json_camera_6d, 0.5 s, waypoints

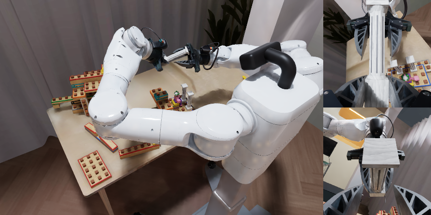R 56 -220 1051, -86 13 -49, -29 -92 28, 43. L 16 -208 1044, 53 8 84, 30 91 -28, 28. Camera 957, 0 -70 -71
{"right": {"position": [0.056, -0.220, 1.051], "rotation": [0.415, -0.381, -0.826, -0.292, -0.916, 0.276], "gripper": 0.043}, "left": {"position": [0.016, -0.208, 1.044], "rotation": [0.791, -0.403, -0.461, 0.302, 0.911, -0.280], "gripper": 0.028}}

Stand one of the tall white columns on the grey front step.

{"right": {"position": [0.046, -0.220, 1.044], "rotation": [0.415, -0.381, -0.826, -0.293, -0.916, 0.275], "gripper": 0.044}, "left": {"position": [0.015, -0.208, 1.044], "rotation": [0.790, -0.405, -0.460, 0.304, 0.910, -0.281], "gripper": 0.000}}
